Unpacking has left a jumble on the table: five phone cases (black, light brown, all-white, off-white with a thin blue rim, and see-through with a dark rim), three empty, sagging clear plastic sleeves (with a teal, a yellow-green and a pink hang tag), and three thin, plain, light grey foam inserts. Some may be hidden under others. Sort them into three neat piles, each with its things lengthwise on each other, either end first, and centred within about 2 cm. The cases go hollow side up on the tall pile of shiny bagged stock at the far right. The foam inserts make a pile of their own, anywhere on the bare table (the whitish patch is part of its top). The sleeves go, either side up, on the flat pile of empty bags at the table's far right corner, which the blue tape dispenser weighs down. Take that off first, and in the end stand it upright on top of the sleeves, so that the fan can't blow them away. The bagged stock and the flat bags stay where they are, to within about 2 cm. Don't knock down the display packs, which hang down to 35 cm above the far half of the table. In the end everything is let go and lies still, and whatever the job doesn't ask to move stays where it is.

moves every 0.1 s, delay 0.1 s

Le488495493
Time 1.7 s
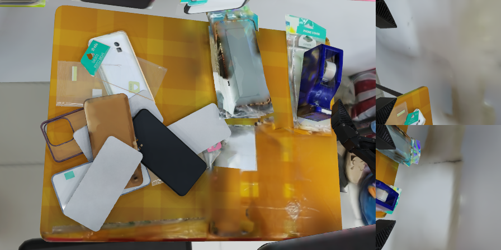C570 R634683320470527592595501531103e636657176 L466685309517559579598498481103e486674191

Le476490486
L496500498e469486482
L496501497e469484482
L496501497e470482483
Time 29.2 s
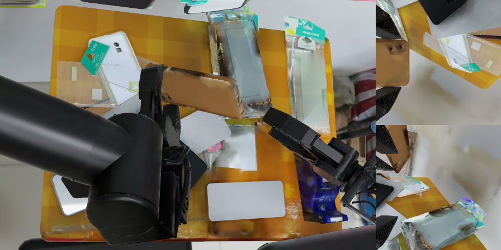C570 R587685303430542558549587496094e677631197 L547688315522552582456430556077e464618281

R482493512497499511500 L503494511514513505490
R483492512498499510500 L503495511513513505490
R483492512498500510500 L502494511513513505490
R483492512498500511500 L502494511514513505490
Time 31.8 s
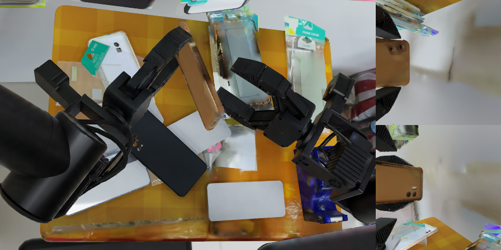C570 R564678319417515554506598483099e667653215 L553680329564510576495402517077e463606282

R483498507
R486498502
R486500499
R488499497
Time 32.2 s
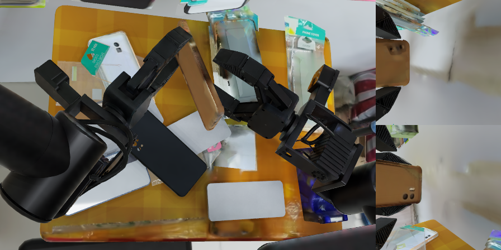C570 R557678321417514554506598484099e662658218 L553680329564510576495402517077e463606282

R492498498
R495499499
R497499499500500500469
R499499499500500500469
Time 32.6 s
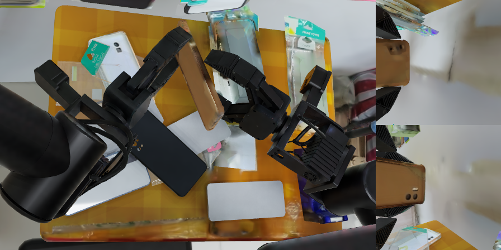C570 R554678320417514554506598484097e660660218 L553680329564510576495402517077e463606282

R499499500500500501473
R500499500500500501488
R500499500500500500492 L500499500500500499523
R500499500500500500492 L500499500500500499523
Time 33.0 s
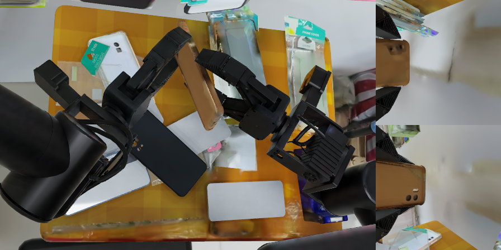C570 R554678320417514554506598484077e660660218 L553680329564510576495402517078e463606282

R500499500500500500492 L496499498500500500519
L493500497500500500509
L492500496
L493500497
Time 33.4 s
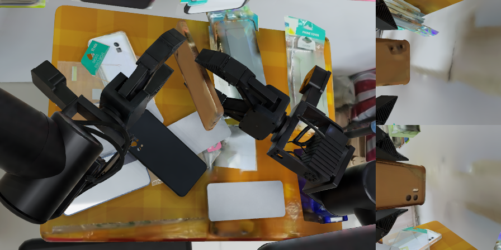C570 R554678320417514554506598483077e660660218 L552680329564509576495402517100e462605282

L494500497
L494500497
L494500496
L496500497
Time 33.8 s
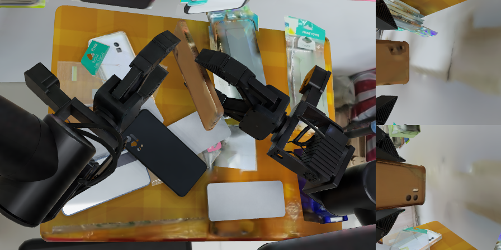C570 R554678320417514554506598484077e660660218 L550680328564509576495402517100e461605281

L498500499
hold
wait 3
R509501503 L490503488498498499500
R518501507501500499490 L480504477496497499500
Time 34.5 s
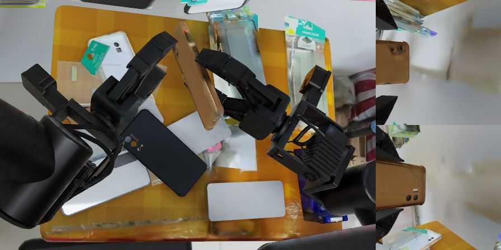C570 R554678320417514553506598483077e660660218 L548679327564509576494402517100e460604280

R521503509501500497490 L477507475494496499500
R519507509503500491490 L487510477490493498500
R518510510506500485490 L495515476486489497500
R516510511508500483490 L503516472484489495500
